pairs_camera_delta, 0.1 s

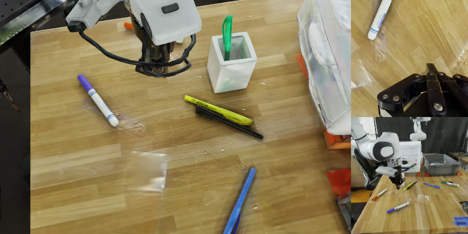R -27 -87 580, 0 45 89, 39 -82 41, 0. Camera 539, 0 -45 -89

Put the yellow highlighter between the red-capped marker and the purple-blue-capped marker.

position x=+7 y=+5 z=-2 rotation rx=+0.4 ry=-0.7 rz=-0.1 grip=+26
